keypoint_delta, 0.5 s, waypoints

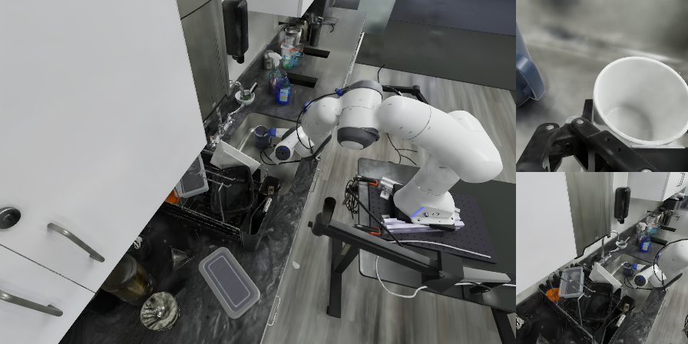R 169 1002 1019, 18 62 77, 98 -8 -16, 79. Camera 1067, 0 77 63, 100 0 0

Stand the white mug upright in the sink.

R492508504538488500458497513
